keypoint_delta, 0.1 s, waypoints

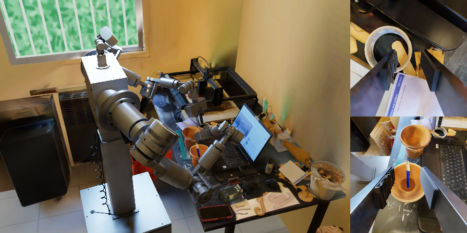R 163 1120 1416, -25 74 62, 93 0 37, 35. L 180 1295 1808, 23 95 -21, -68 0 -73, 31. Camera 1356, 0 56 83, 100 0 0

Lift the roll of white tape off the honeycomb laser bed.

R499501501497500497505500501 L508533492502501505493501495
